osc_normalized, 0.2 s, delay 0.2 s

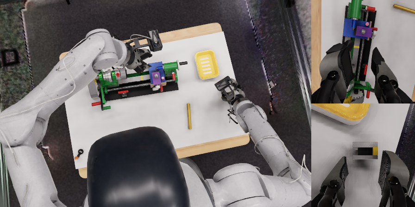R 367 -427 28, 73 7 -68, 33 -91 26, 45. L 459 -81 319, -1 -52 -85, -99 -12 8, 22. Camera 155 -49 1361, 14 -3 -99, -20 -98 0

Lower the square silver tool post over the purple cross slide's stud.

[0.006, -0.002, -0.008, 0.000, 0.000, 0.000, 0.26, 0.000, 0.000, 0.000, 0.000, 0.000, 0.000, 0.64]
